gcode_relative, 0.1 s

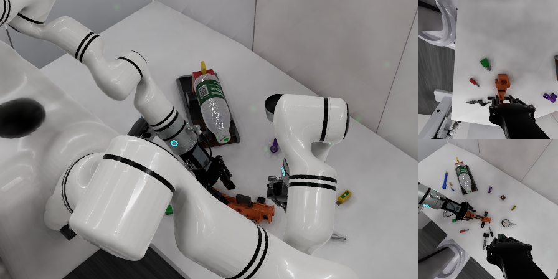R 325 -221 165, 21 16 -97, 63 -77 0, 8. L 327 -64 50, 23 -56 -80, 92 38 0, 30. Camera -194 -531 1012, 47 46 -75, 70 -71 0

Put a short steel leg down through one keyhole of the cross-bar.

T1 G91 G1 X0.0 Y0.0 Z0.0 A0.0 B0.0 C0.0 S0.0
T2 G91 G1 X1.1 Y-3.9 Z-4.8 A0.0 B0.0 C0.0 S31.0
